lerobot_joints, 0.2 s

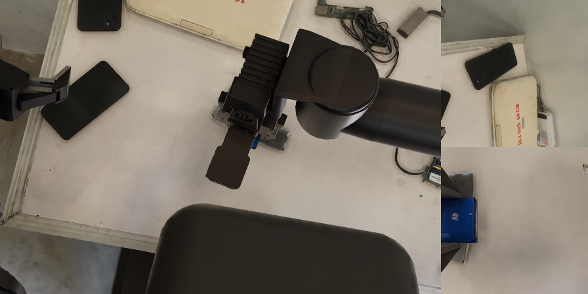R joints -68 -25 93 -109 24 6 87, 329 12 60, -1 -2 -100, 19 98 -2, 51. L joints 22 9 25 -151 -12 71 -51, 359 335 130, 78 -22 -58, -26 -97 2, 107. Camera 126 47 853, 20 0 -98, 18 -98 3
{"right_j1.pos": -68.1, "right_j2.pos": -25.1, "right_j3.pos": 92.7, "right_j4.pos": -108.7, "right_j5.pos": 23.8, "right_j6.pos": 6.5, "right_j7.pos": 86.5, "right_grip.pos": 48, "left_j1.pos": 22.3, "left_j2.pos": 9.1, "left_j3.pos": 25.3, "left_j4.pos": -150.5, "left_j5.pos": -12.2, "left_j6.pos": 70.5, "left_j7.pos": -50.5, "left_grip.pos": 100}

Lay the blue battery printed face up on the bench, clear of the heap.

{"right_j1.pos": -69.6, "right_j2.pos": -24.2, "right_j3.pos": 96.0, "right_j4.pos": -113.8, "right_j5.pos": 23.7, "right_j6.pos": 7.7, "right_j7.pos": 85.7, "right_grip.pos": 34, "left_j1.pos": 22.3, "left_j2.pos": 9.1, "left_j3.pos": 25.3, "left_j4.pos": -150.5, "left_j5.pos": -12.2, "left_j6.pos": 70.5, "left_j7.pos": -50.5, "left_grip.pos": 100}
